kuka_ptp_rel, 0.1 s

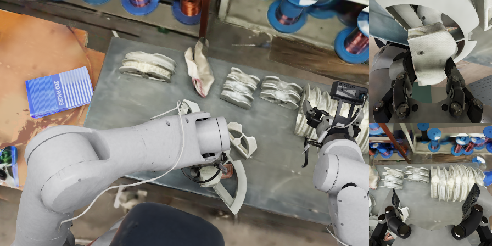R joints -19 -41 54 -108 -37 32 81, 561 -252 385, 79 10 -60, 12 -99 0, 121. L joints 119 97 -128 -97 -144 45 -20, 329 -23 232, -11 -12 -99, 53 -85 5, 54. Camera 200 -4 1213, 22 9 -97, 37 -93 0

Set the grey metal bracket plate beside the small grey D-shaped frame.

L: PTP_REL {A1 0.06, A2 0.02, A3 0.04, A4 0.03, A5 0.04, A6 -0.03, A7 -0.05}
L: GRIP(12.8)
